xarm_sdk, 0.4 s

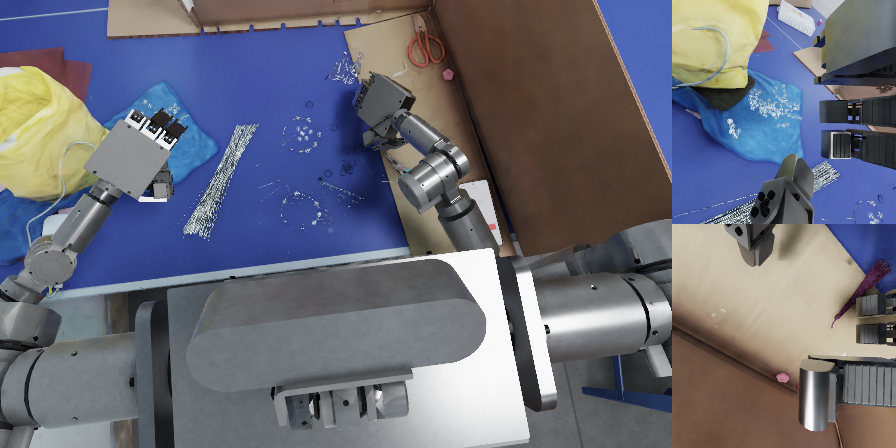R 446 -188 59, 2 -54 -84, -99 -13 6, 104, tips -60 -37 150, -93 -155 147, -68 -175 144, -5 -90 64. L 381 310 169, 21 13 -97, 95 -25 17, 21, tips -57 92 119, -57 117 115, -33 140 123, -11 105 32. Camera 65 -2 910, 17 -2 -99, -12 -99 0
right.set_servo_cartesian([446.0, -187.9, 59.3, 175.9, -32.3, -80.4])
right.set_gripper_position(711)
right.move_thumb(-59.9, -36.8, 150.4)
right.move_index(-92.7, -154.9, 147.2)
right.move_middle(-68.4, -174.8, 144.2)
right.move_ring(-5.4, -90.0, 64.3)
left.set_servo_cartesian([381.3, 309.5, 168.5, 169.8, -10.3, 76.9])
left.set_gripper_position(141)
left.move_thumb(-57.1, 92.0, 118.8)
left.move_index(-57.3, 116.6, 114.5)
left.move_middle(-33.5, 140.0, 122.7)
left.move_ring(-11.4, 105.2, 31.7)

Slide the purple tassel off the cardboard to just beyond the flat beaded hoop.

right.set_servo_cartesian([446.1, -193.2, 61.3, 175.7, -32.3, -78.1])
right.set_gripper_position(719)
right.move_thumb(-59.7, -37.3, 150.2)
right.move_index(-92.4, -154.6, 147.2)
right.move_middle(-68.5, -175.0, 144.2)
right.move_ring(-5.5, -89.9, 63.8)
left.set_servo_cartesian([381.2, 309.4, 168.4, 169.9, -10.3, 76.9])
left.set_gripper_position(153)
left.move_thumb(-57.0, 92.3, 118.3)
left.move_middle(-33.4, 139.8, 122.7)
left.move_ring(-11.3, 105.1, 32.3)
